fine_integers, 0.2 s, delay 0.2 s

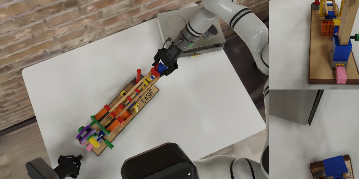R 381 -183 125, -8 49 -87, -99 -17 -1, 41. L 207 202 42, 28 -66 -70, -91 -41 2, 0. Camera 116 27 990, 25 -11 -96, -39 -92 0
38073,-18307,12464,-21023,17658,5583,4091,20662,20235,4161,21465,-13754,8927,0

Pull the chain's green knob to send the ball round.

37972,-18131,10899,-20996,17675,5590,0,20665,20219,4147,21463,-13729,8922,0
